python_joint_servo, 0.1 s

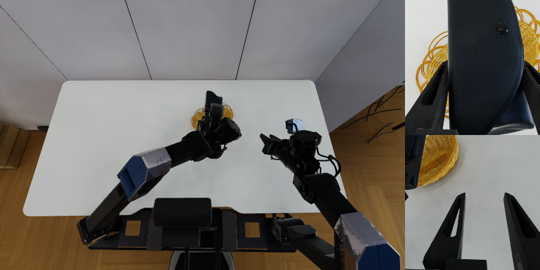R joints 9 75 -39 1 9 20, 293 -256 150, 76 27 -59, 5 -93 -35, 39. L joints -58 138 -117 28 44 -33, 381 -72 100, 83 -5 -56, -10 -99 -7, 65. Camera 17 -30 790, 40 -1 -92, 1 -100 1
right.servo_j([0.154, 1.305, -0.683, 0.022, 0.164, 0.352])
right.gripper.move(0.039)
left.servo_j([-1.020, 2.403, -2.044, 0.494, 0.761, -0.576])
left.gripper.move(0.065)

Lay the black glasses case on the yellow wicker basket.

right.servo_j([0.154, 1.309, -0.688, 0.027, 0.163, 0.352])
right.gripper.move(0.038)
left.servo_j([-1.024, 2.394, -2.018, 0.470, 0.763, -0.572])
left.gripper.move(0.025)
